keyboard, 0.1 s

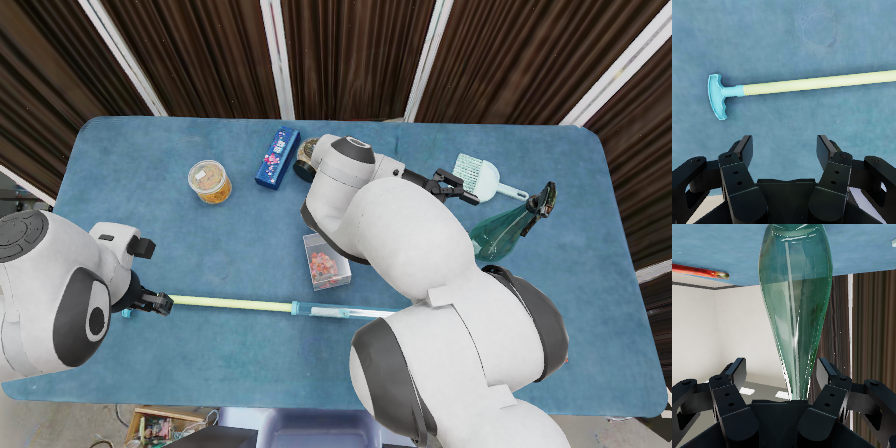R 272 703 289, 91 9 -41, 41 -4 91, 67. L -342 713 111, -1 100 -7, 99 -1 -17, 60. Camera 865, 1 93 36, 100 -1 0

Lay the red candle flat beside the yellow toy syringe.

R> a3 f1 s16 i7 j1 x7
